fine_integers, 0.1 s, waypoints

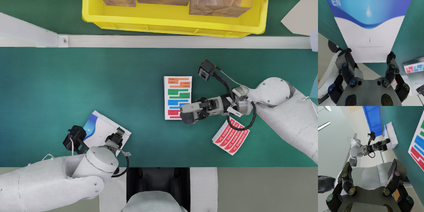R 335 -61 146, -18 98 -2, -30 -8 -95, 108. L 218 145 41, 0 0 -100, 84 -54 0, 93. Camera 452 1 876, -13 0 -99, 0 -100 0
33535,-6079,14620,-16034,1024,3823,10849,21826,14498,4121,27530,15083,-47,9330

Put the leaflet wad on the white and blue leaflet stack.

33551,-6010,14687,-16067,1060,3793,10964,21825,14528,4069,27519,15062,-25,11206
